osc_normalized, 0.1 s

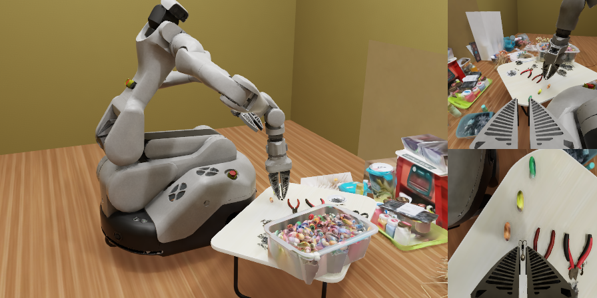R 304 -370 44, 10 -7 -99, 94 -32 12, 11. L 380 -36 222, 18 -83 -53, -98 -21 0, 21. Base. Head -54 47. Camera -668 -1881 895, 40 85 -34, 90 -43 0

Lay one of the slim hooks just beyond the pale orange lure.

[0.031, 0.039, -0.034, 0.007, -0.013, 0.059, 1.00, 0.000, 0.000, 0.000, 0.000, 0.000, 0.000, 0.63, 0.000, 0.000, 0.000, 0.000, 0.000]
